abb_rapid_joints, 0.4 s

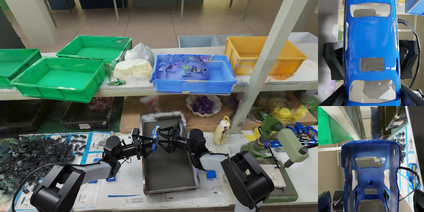R joints 24 105 48 55 -45 90, 382 -17 208, 38 93 -2, -2 -1 -100, 85. L joints -25 101 44 56 50 -90, 343 11 209, 27 -96 -1, 2 -1 100, 52. Camera -80 -21 890, 70 0 -71, -3 -100 -3
T_ROB_R: MoveAbsJ [23.5,104.8,48.5,54.9,-44.6,89.8], vmax, fine, tool0;
T_ROB_R: g_MoveTo 85.0;
T_ROB_L: MoveAbsJ [-24.6,101.4,43.9,56.3,49.8,-90.1], vmax, fine, tool0;
T_ROB_L: g_MoveTo 51.5;

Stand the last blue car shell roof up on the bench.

T_ROB_R: MoveAbsJ [12.5,92.5,44.5,35.0,-53.9,77.0], vmax, fine, tool0;
T_ROB_R: g_MoveTo 85.3;
T_ROB_L: MoveAbsJ [-16.6,89.3,44.5,23.7,54.3,-69.3], vmax, fine, tool0;
T_ROB_L: g_MoveTo 10.7;
